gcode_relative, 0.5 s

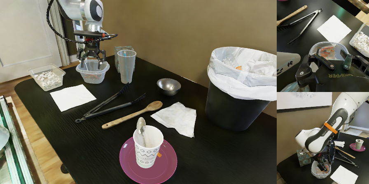R 474 286 87, -36 -33 -87, -69 72 1, 88. Camera 119 -489 498, 56 61 -56, 76 -65 5

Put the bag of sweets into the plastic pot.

G91 G1 X13.6 Y12.1 Z86.2 A9.4 B-10.0 C-0.8 S87.5
